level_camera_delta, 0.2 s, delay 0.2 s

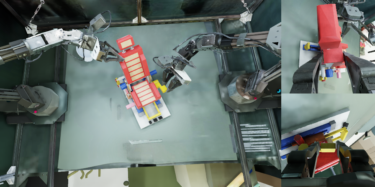R 108 766 229, -47 66 -58, 40 -43 -81, 30. L -85 636 318, 85 53 -4, 34 -59 -73, 39. Camera 861, -1 97 26, 100 1 0

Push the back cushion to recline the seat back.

R500500500500500500470 L496509508491500497500
